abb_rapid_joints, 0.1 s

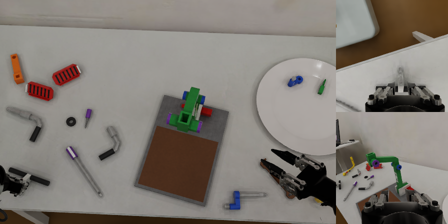R joints -24 -2 -51 112 73 17 -21, 419 -209 221, 58 73 -37, 73 -66 -16, 39. L joints -49 -22 136 -103 81 -15 11, 360 412 26, 25 -6 -97, 26 97 1, 28. Camera 113 -1 1092, 42 3 -91, 8 -100 0
T_ROB_R: MoveAbsJ [-23.8,-2.2,-51.5,112.4,72.9,17.1,-21.1], vmax, fine, tool0;
T_ROB_R: g_MoveTo 39.2;
T_ROB_L: MoveAbsJ [-49.3,-21.6,136.0,-102.7,80.7,-14.7,10.8], vmax, fine, tool0;
T_ROB_L: g_MoveTo 28.2;

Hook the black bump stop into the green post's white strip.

T_ROB_R: g_MoveTo 40.5;
T_ROB_L: MoveAbsJ [-47.0,-22.9,134.9,-101.6,79.9,-13.4,10.5], vmax, fine, tool0;
T_ROB_L: g_MoveTo 27.6;
